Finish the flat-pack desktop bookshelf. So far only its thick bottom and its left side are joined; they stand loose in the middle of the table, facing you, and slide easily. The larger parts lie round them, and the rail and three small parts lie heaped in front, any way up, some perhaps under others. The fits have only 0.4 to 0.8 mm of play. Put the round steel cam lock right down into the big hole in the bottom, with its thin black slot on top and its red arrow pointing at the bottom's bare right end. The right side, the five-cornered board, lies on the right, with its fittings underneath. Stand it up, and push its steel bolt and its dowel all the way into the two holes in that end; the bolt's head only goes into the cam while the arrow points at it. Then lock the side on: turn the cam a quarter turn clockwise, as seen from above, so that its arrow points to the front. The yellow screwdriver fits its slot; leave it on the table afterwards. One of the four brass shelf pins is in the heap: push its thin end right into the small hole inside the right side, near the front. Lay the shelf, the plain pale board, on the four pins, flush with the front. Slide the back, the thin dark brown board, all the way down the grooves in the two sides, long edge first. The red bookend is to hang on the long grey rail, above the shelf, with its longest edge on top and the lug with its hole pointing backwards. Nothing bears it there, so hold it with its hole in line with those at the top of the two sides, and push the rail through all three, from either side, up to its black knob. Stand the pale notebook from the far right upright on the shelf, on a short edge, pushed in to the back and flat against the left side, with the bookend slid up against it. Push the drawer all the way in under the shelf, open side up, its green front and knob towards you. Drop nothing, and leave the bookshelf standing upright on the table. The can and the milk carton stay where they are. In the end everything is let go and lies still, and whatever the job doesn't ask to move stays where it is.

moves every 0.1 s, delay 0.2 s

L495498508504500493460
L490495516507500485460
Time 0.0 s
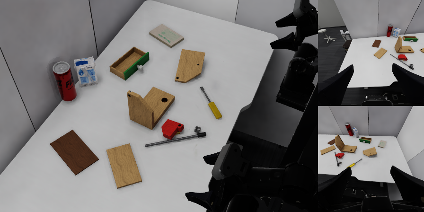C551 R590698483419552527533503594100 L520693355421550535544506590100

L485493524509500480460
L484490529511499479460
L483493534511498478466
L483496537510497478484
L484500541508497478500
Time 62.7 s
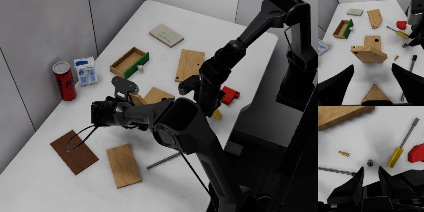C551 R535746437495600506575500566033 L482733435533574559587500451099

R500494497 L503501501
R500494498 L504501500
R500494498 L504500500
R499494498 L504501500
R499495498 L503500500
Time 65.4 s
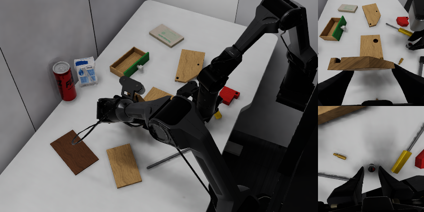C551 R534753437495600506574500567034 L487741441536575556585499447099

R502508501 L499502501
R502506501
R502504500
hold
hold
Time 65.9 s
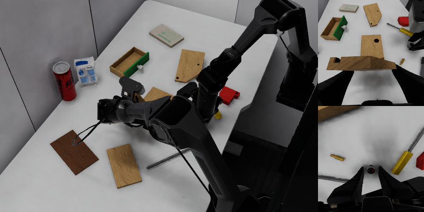C551 R534755437496600505574499567034 L487742441535575557585500448099

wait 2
R500500500501500500494 L500500500500499500494
R500500500501500500494 L500500500500499500494
R500500500500500500488 L500500500500500500488
R500499500500501500488 L500499500500500500488
R500499500500500500488 L500498500500500500491
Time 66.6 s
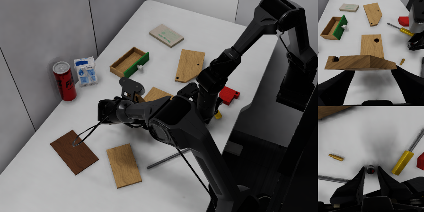C551 R535755437496600505574499567023 L487742441535575557586499448089

R500499500500500500489 L500498500500500500492
R499499500500500500494 L500499500500500500494
R499499500500500501494 L500499500500500500494
R499499499500500501494 L500499500500500500504
R499499499500500500504
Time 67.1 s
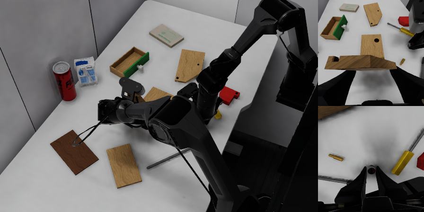C551 R535755437496600505574499567020 L487742441535575557586499448088

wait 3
R499496500
R499493500
R500494500
R500494500
R501495501
R501495501
R501496500
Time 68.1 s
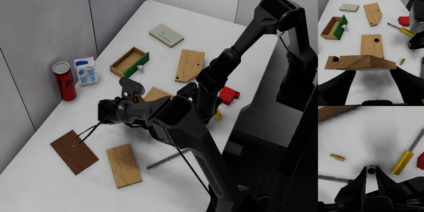C551 R534755437496600505575500567020 L487742441535575557586499448088

R501496500
R501497500
R500498500
hold
hold
hold
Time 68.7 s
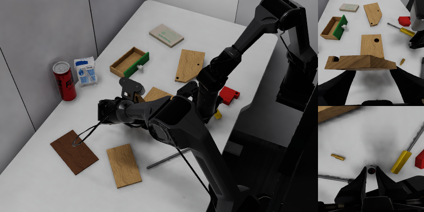C551 R534754437496600505575499567020 L487742441535575557586499448088

R499490503
R499481505500499501500
R495476517502496502500
R492477528503494504500
R490479535504493504500
R484483537506491505500
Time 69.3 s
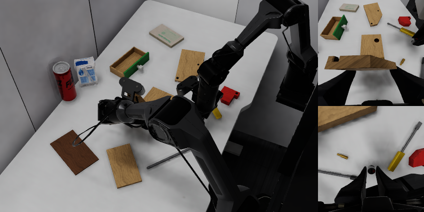C551 R533747441494600505573501568020 L487742441535575557586499448088

R479488537508490505500
R475490536508489506500
R467494530507489507500
R461497525507489507500
R458501520507489507500
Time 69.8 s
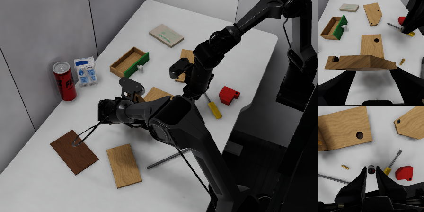C551 R524740455486598511565501576020 L487742441535575557586499448088

R460507515507490506500
R464509510506491505500
R469509507504492505500
R474508505503493504500
R478507505503494504500
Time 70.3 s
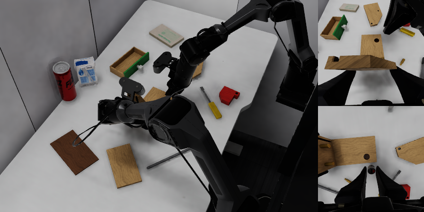C551 R510741460478596516557499582020 L487742441535575557586499448088

R481506504503495503500
R486505503502496503500
R491507502502497502500
R494510501
R495512501
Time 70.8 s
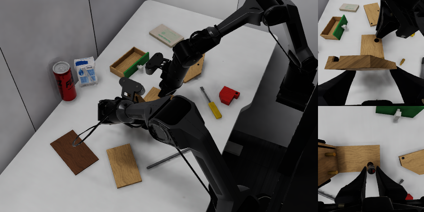C551 R505743461475595517554499584020 L487742441535575557586499448088

R495513500
R496513500
R498511501
R499509501
R499508501
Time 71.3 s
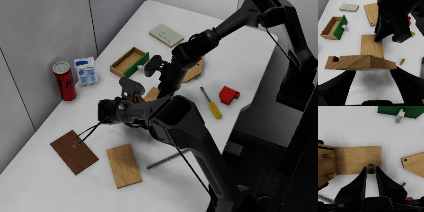C551 R504745461474595517553499585020 L487742441535575557586499448088

R499507501
R499507501
R499506501
R500504501
R500501501
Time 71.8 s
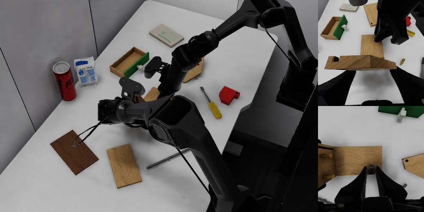C551 R504747461473595518552499586020 L487742441535575557586499448088

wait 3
R500503500499501500500
R500506500499502500500
R500506500
R501505499
R501503499
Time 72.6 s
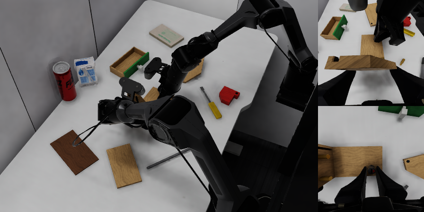C551 R504748462473595517553499585020 L487742441535575557586499448088

R500502500
R500502500
R500503500
R501503500
R501502499
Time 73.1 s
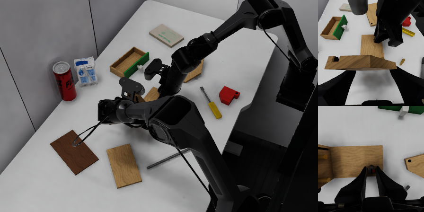C551 R504749462473595517553499585020 L487742441535575557586499448088

R502502498
R503502497
R504502497
R504502498
R505503498
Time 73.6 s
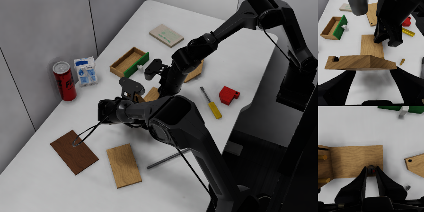C551 R504749462473595517554500584020 L487742441535575557586499448088

R504502497
R504502497
R504502497
R504502497
R504502498
R503502498
R502502498
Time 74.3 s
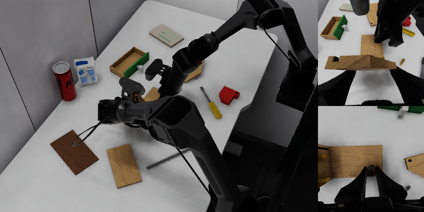C551 R504749462473595518553500585020 L487742441535575557586499448088

R502502499
R502501499
hold
hold
hold
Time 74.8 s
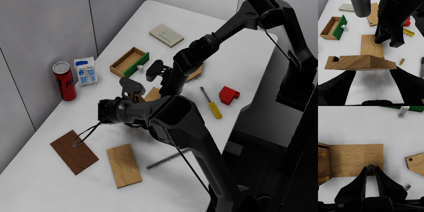C551 R505750461473595517553500585020 L487742441535575557585499448088

R500500501
R499500502499500498500
R499501502
R498500502498500497500
R498500502498500496500
R498501501497499495500
R498501501497499495500
R498501502497499495500
R498500502497500495500
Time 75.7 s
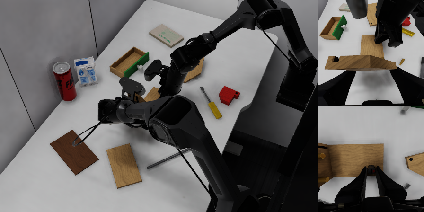C551 R505750461478597514553500585020 L487742441535575557585499448088

R497501502497500495500
R497501502496499495500
R497500502496499495500
R498501501496499494500
R497501501496500494500
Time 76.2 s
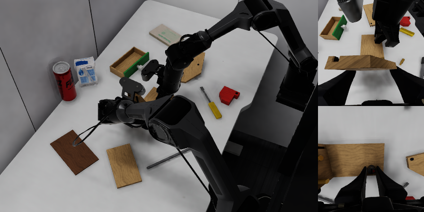C551 R505750461486599509553500585020 L487742441535575557585499448088

R497501502496499494500
R497501502496499494500
R498501501498499496500
R498501502
R498500502
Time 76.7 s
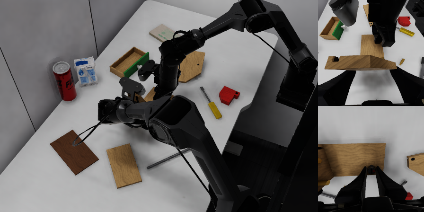C551 R505750461494600504553499585020 L487742441535575557585499448088

R497500502
R496501503
R497500502
R498500501
R498500501
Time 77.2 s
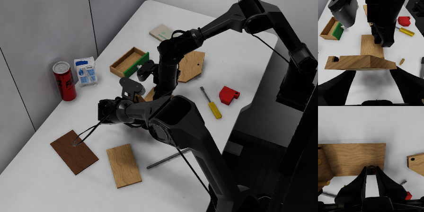C551 R505750461495600504552499585020 L487742441535575557585499448088

hold
hold
hold
hold
R500500501500500500514
R500500501500500500513
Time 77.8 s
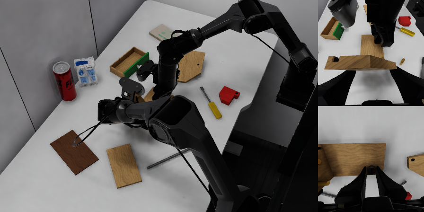C551 R504750461495600504552499585020 L487742441535575557586499448088

R500500500500500500507
hold
hold
hold
hold
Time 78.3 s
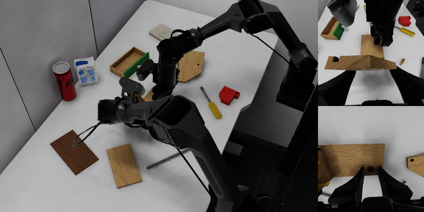C551 R504750462495600504553499585032 L487742441535575557586499448088

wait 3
R501487498500500500540
R502474496500500500540
R506470505501506501540
R511467514502512502533
R514472523503519503520
R518479530505523502506
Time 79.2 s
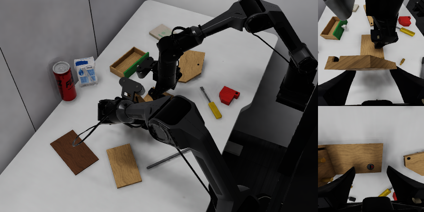C551 R505745462494600505556499583093 L487742441535575557586499448088

R519485535506525502500
R519488536506526502500
R518490535506526503500
R518491535506525503500
R517493535506525504500
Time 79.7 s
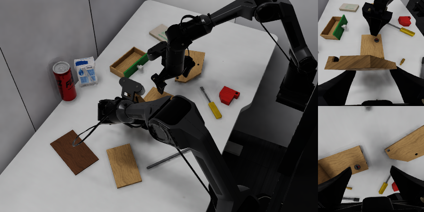C551 R513741474497599513581495559099 L487742441535575557586499448088

R516494535506525504500
R516495535507525504500
R516496535507525504500
R516496535507525504500
R517496535506525504500
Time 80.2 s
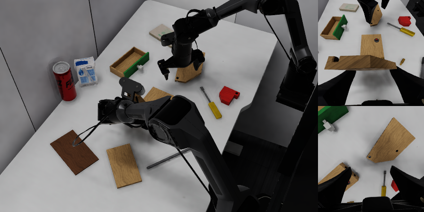C551 R521742487501598521596493527099 L487742441535575557586499448088

R511495525505517504500
R510494523504515504500
R509494522504514503500
R510494521504514503500
R507494516504510503500
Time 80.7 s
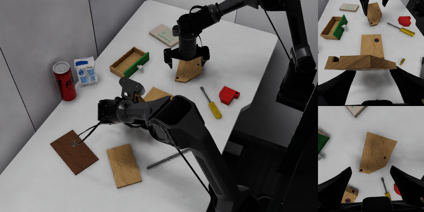C551 R525743497504597526600495500099 L487742441535575557586499448088

R507493514504509502500
R506493513504508502500
R506493513503508502500
R507493513503507502500
R507493512503507502500
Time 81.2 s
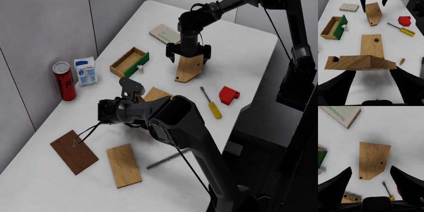C551 R528743501507596528599497486099 L487742441535575557586499448088

R506493512503507502500
R506493512503506502500
R504492509503504501500
R503492507502502501500
R502492505
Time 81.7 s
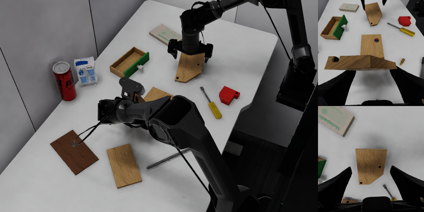C551 R530743505508595529597498478099 L487742441535575557586499448088

R502492504
R501492504
R501492503
R502494503
R502496503
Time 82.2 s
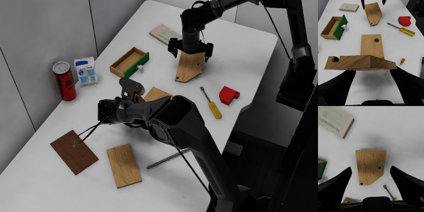C551 R530742505507595530597500477099 L487742441535575557586499448088

R502498502
R502500501
hold
hold
hold
